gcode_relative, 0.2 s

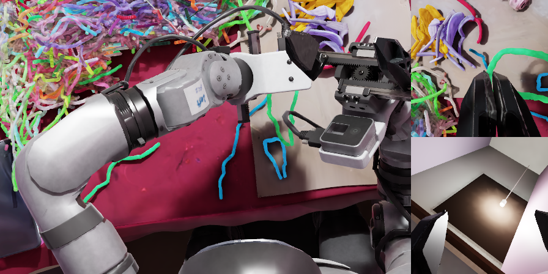R 257 -81 404, 29 43 86, -30 -81 50, 78. L 288 -33 122, 13 -50 -85, -99 0 -16, 3. Camera 130 -20 940, 11 11 -99, -10 -99 -12

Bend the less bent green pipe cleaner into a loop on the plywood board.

T1 G91 G1 X-0.6 Y-12.4 Z7.6 A4.6 B2.6 C1.7 S79.7
T2 G91 G1 X-15.1 Y-27.9 Z-27.8 A5.2 B2.6 C1.7 S0.0
